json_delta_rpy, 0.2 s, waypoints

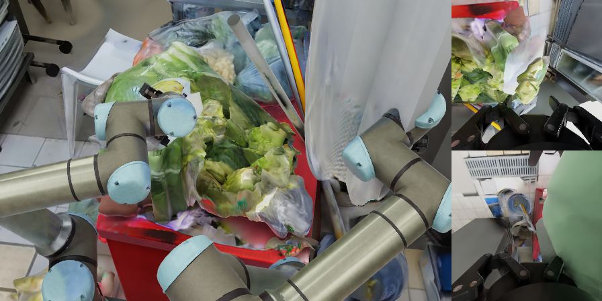R 369 -373 432, 48 -1 -88, 2 100 0, 88. L 423 162 443, 74 31 -59, 9 83 54, 88. Camera -461 -132 1297, 66 11 -75, 17 -99 1

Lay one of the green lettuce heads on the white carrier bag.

{"done": true}
